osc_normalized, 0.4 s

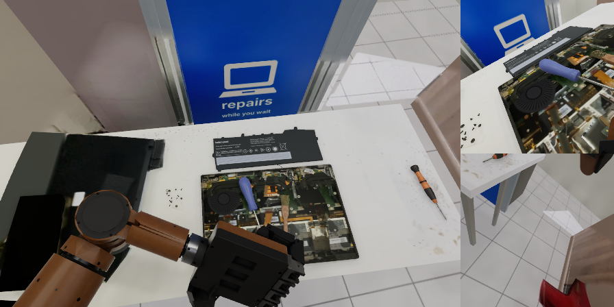R 342 -554 165, 77 0 -63, 0 100 0, 150, tips -94 -46 167, -184 -206 115, -161 -231 111, -38 -91 42, -19 -109 35. L 346 125 24, 63 -15 -77, 6 -97 23, 21, tips -92 82 140, -84 98 142, -61 115 140, -37 91 42, -18 109 35. Camera 271 188 587, 47 0 -89, -1 -100 0

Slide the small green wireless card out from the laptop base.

[0.000, 0.000, 0.000, 0.000, 0.000, 0.000, -1.00, 0.000, 0.000, 0.000, 0.000, 0.000, 0.000, 0.000, 0.000, 0.000, 0.000, 0.000, 0.000, 0.000, 0.000, 0.000, -0.048, -0.104, 0.000, 0.001, 0.000, -0.012, 0.73, 0.000, 0.000, 0.000, 0.000, 0.000, 0.000, 0.000, 0.000, 0.000, 0.000, 0.000, 0.000, 0.000, 0.000, 0.000]
